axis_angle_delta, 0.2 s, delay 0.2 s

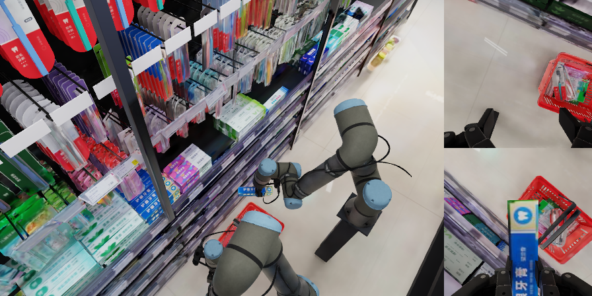R 472 -148 600, 12 -6 -99, -67 73 -12, 31. L 380 287 531, 0 0 -100, 39 -92 0, 88. Camera 112 540 2054, 38 -43 -82, -75 -66 0

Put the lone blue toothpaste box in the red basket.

right position: -3.7 -1.7 -13.2; rotation: 0.17 0.21 -0.96 18.2; gripper: 0.0
left position: 0.0 0.0 0.0; rotation: 0.08 0.14 0.99 0.1; gripper: 8.7
